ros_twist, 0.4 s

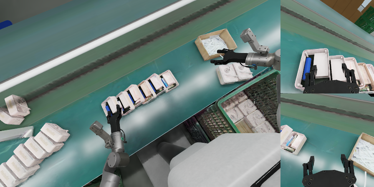R 355 -434 202, 73 31 -61, 37 -93 -3, 72. L 402 184 107, 90 -28 -35, -4 -82 57, 67. Camera 218 123 815, 26 -15 -95, -51 -86 0

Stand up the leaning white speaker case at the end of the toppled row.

right_twist: {linear: {x: 0.000, y: 0.000, z: 0.000}, angular: {x: 0.00, y: 0.00, z: 0.00}}
right_gripper: {position: 0.072}
left_twist: {linear: {x: 0.007, y: -0.026, z: -0.039}, angular: {x: 0.00, y: 0.01, z: 0.00}}
left_gripper: {position: 0.024}
